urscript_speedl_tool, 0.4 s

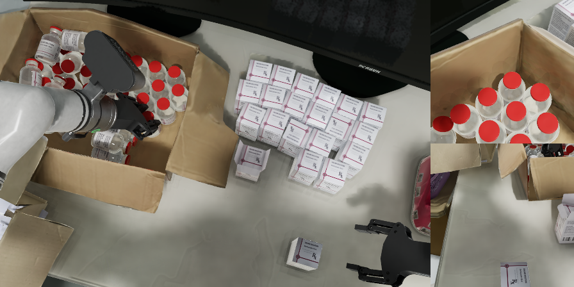R 223 762 68, -69 70 21, 28 -1 96, 54. L -120 808 299, 37 88 29, 62 0 -79, 30. Camera 882, 0 96 30, 100 0 0

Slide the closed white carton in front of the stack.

speedl(in_tool([-0.011, -0.038, 0.000, 0.00, 0.00, 0.00]), a=5) # right
rq_move(32) # right
speedl(in_tool([0.000, 0.000, 0.000, 0.00, 0.00, 0.01]), a=5) # left
rq_move(128) # left
